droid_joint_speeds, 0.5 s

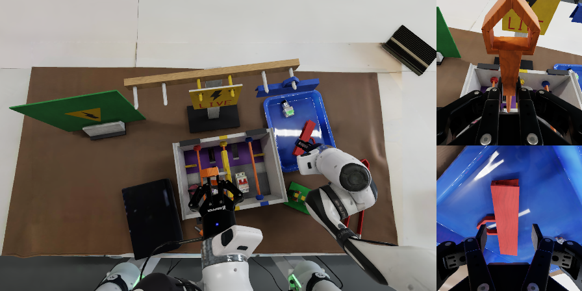R joints -4 3 8 -139 -27 161 -123, 572 -360 67, 37 -11 -92, 46 88 8, 59. L joints 20 -41 -65 -128 9 145 -68, 452 20 331, 79 11 -60, 20 -98 9, 20. Camera 454 18 866, 15 -2 -99, 0 -100 2

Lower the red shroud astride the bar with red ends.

[0.00, 0.00, 0.00, 0.00, 0.00, 0.00, 0.00, 0.32, -0.05, -0.01, 0.05, -0.04, 0.01, 0.01, 0.01, 1.00]
